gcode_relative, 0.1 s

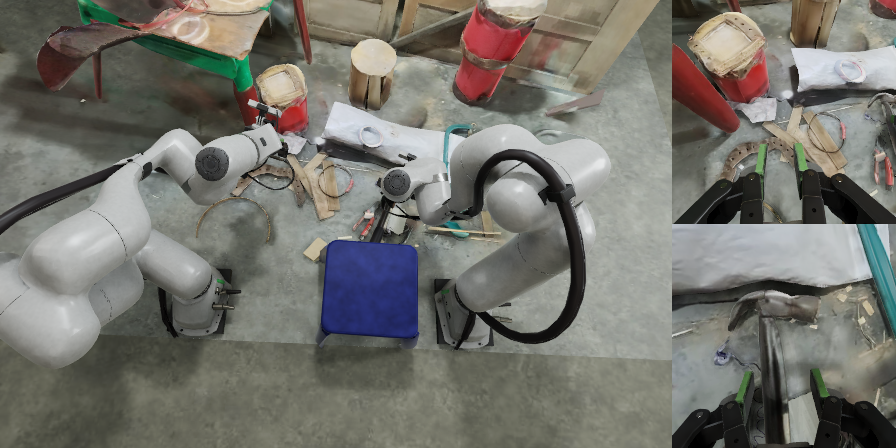R 350 -208 64, 37 -17 -91, -37 -93 2, 61. L 359 181 328, 64 -21 -74, -31 -95 0, 30. Camera -232 3 1274, 35 0 -94, 4 -100 2

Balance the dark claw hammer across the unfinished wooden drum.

T1 G91 G1 X0.3 Y-0.2 Z-5.3 A0.0 B0.0 C0.0 S60.5
T2 G91 G1 X0.0 Y0.0 Z0.0 A0.0 B0.0 C0.0 S30.0
